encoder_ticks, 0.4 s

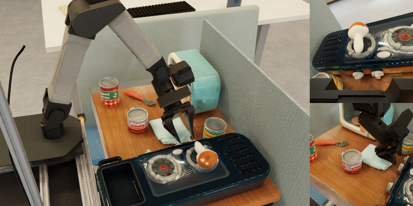R joints 1 114 58 -19 53 90, 372 -102 22, 18 -79 -59, -96 -1 -27, 41. Camera 52 -715 692, 26 74 -62, 95 -33 1
2059,3342,2707,1834,2646,3073,41

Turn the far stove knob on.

2024,3470,2964,1475,2583,3015,41
